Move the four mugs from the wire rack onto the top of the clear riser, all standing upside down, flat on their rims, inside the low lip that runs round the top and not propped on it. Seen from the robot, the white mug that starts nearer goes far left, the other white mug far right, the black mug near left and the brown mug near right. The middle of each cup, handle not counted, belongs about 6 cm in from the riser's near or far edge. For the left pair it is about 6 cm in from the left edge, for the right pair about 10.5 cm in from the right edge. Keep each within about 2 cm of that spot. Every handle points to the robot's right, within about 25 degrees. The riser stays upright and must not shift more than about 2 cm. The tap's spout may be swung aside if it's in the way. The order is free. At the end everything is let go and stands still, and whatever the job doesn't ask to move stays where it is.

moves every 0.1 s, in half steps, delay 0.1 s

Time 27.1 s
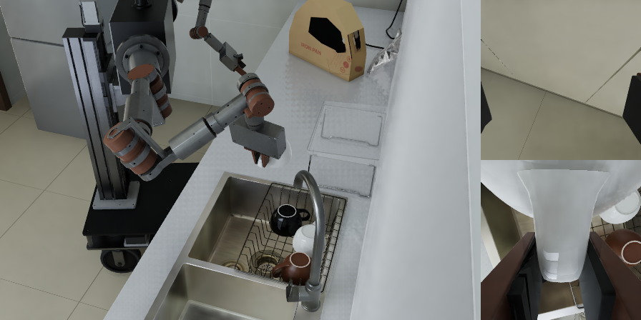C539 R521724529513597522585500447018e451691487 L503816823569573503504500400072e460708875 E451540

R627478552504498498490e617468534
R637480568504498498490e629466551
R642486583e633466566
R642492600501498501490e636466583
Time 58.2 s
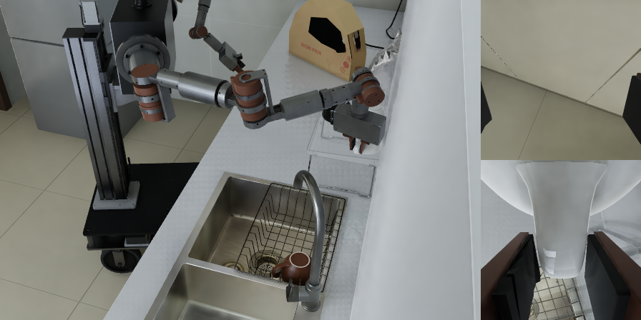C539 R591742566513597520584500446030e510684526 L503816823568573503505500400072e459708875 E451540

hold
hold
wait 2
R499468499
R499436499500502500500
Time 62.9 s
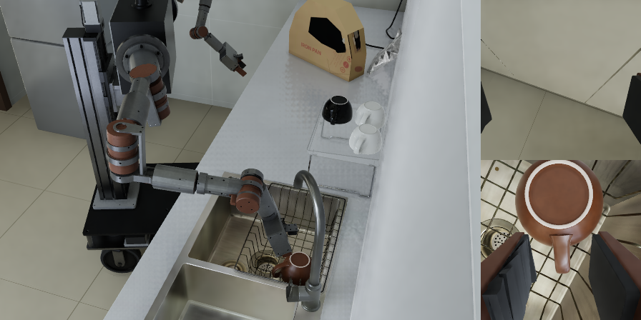C539 R532775489532594505518500402028e432693484 L503816823568573503504500400072e460708875 E451540

R494516500500498503500
R492522500499498504500
R494516500
R494516500499498504500
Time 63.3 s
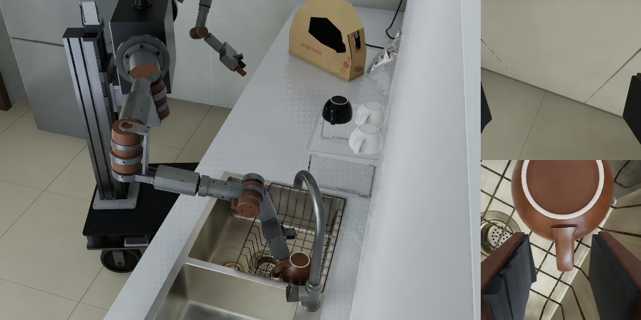C539 R531778490530595505519499402028e434693484 L503816823568573503504500400072e460708875 E451540

R492522500500498506500
R494516500
R494516500499498504500
R493522499497496506500
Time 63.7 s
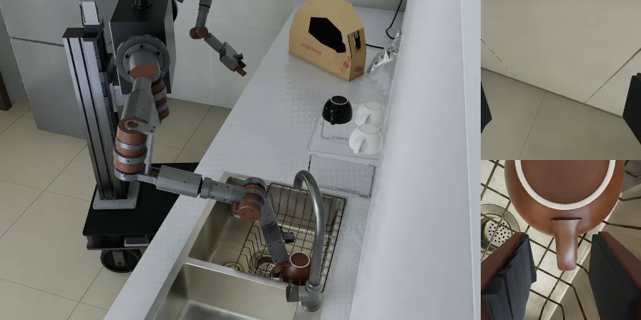C539 R530782489527596505520500402028e436692484 L503816823568573503504500400072e460708875 E451540

R494516500
R494516500
R494522500500500503500
R493526499
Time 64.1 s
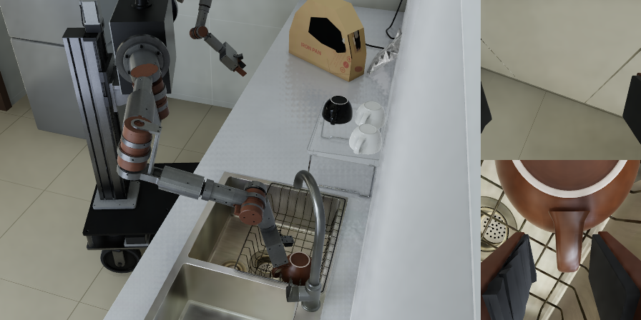C539 R529787489525597505521500402028e438691484 L503816823568573503504500400072e460708875 E451540

R493526499
R493524499
R493524499
R494520500
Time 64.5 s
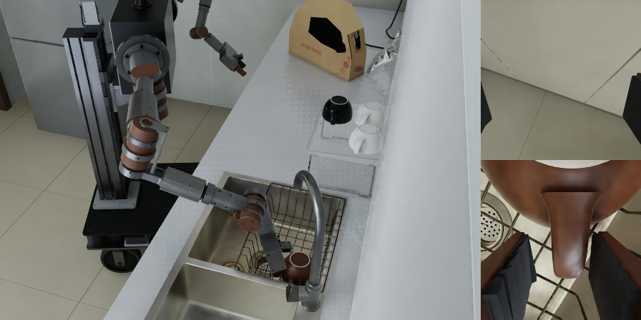C539 R528792489525597505521500402028e439690484 L503816823568573503504500400072e460708875 E451540

R496516499
R497510500
R497508500
R499504499500498500472
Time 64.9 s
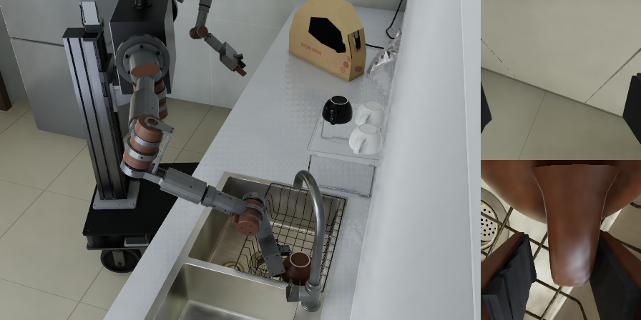C539 R527795489524597505521500402028e440690484 L503816823568573503504500400072e460708875 E451540

R499500499500498500472
R500500500500500500484
R500500500500500500484
R499500499500500500484
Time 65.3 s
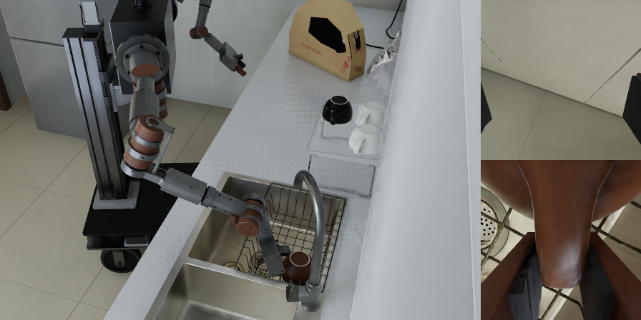C539 R527795489524597505522500402017e439690484 L503816823568573503504500400072e460708875 E451540

R500470500
R500440500
R504430498
R504430501
R500428508
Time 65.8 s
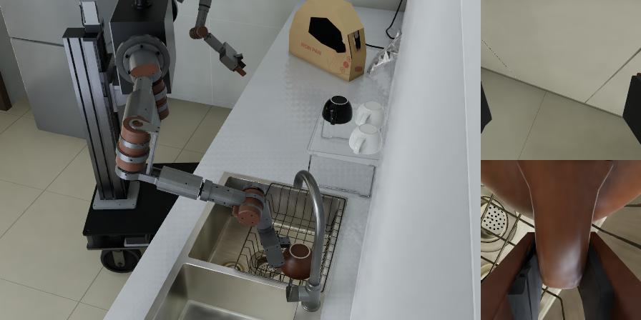C539 R527784489523597505522500402017e436692484 L503816823568573503504500400072e460708875 E451540

R498424517
R495422526500498500490
R492422534
R490422546500496497490
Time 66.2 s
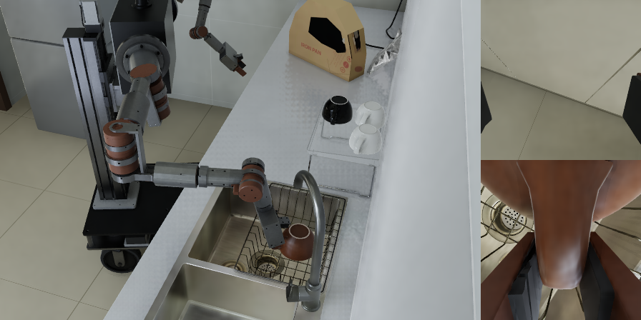C539 R525766495522597505523500403017e432694484 L503816823568573503504500400072e460708875 E451540

R488420553
R489420555500494500490
R489422558500492500490
R490422560500492497490
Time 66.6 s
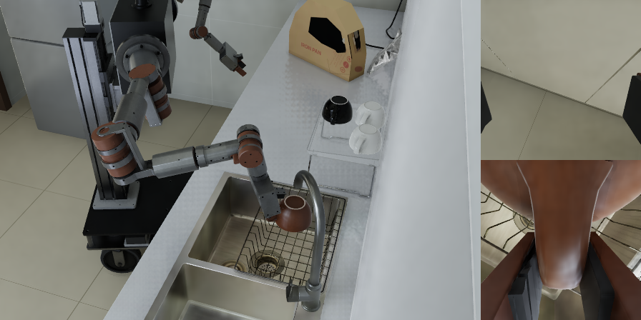C539 R521749506522597506526500404017e433695484 L503816823568573503504500400072e460708875 E451540

R492422561500492497490
R496422562500490497490
R496424562501490499490
R499456535
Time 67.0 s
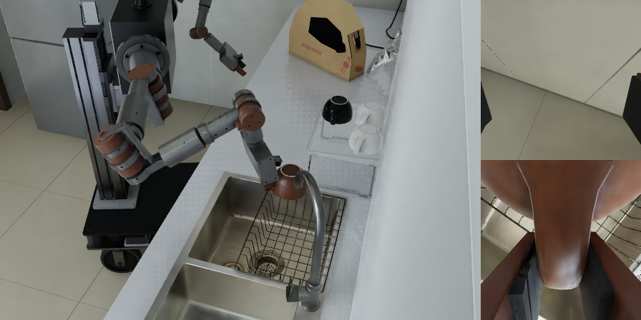C539 R519732520522597508533500405017e439695484 L503816823568573503504500400072e460708875 E451540

R503488508
hold
hold
hold
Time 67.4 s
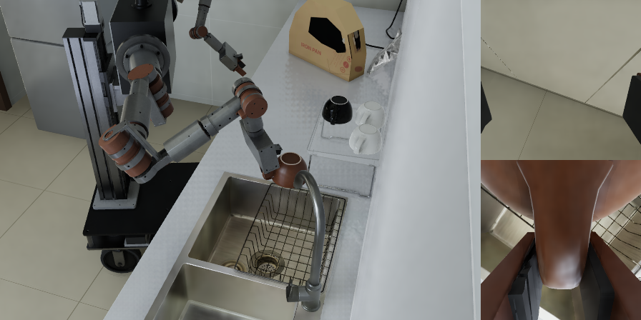C539 R520731522523597509534500406017e443694485 L503816823568573503504500400072e460708875 E451540

R509496505500496500490e510496501
R534492519500484500490e540486505
R567486537499470501490e574476513
R592482557499460501490e605466523
R607480579500452500490e623464537
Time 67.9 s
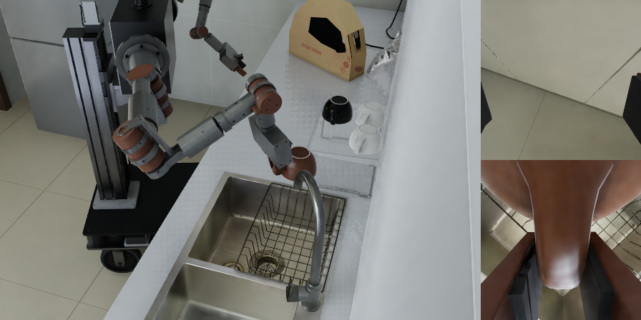C539 R532728529520597512552500415017e457690488 L503816823568573503504500400072e461708875 E451540

R614482598500448500490e634462553
R615492615500446500490e639464569
R603498620500446500490e628470580
R589502621499452501490e617476586
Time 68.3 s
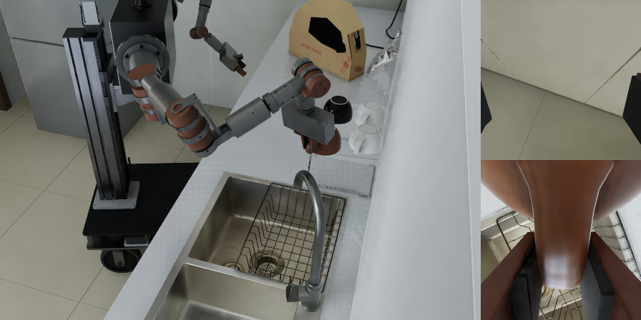C539 R557726551514597520582500443017e483683501 L503816823568573503504500400072e460708875 E451540

R571506611499460501490e595482583
R549508588500468500490e567488566
R528506555500482500490e539494540
R510502521500494500490e514498517
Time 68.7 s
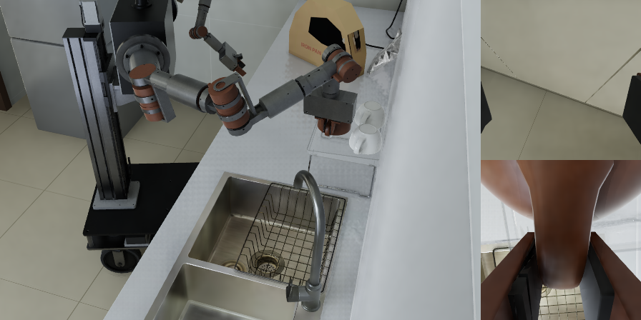C539 R568727571509597522593500464017e499680514 L502816823568573503505500400072e460708875 E451540

R501500504
hold
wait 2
R496510501
R494520503
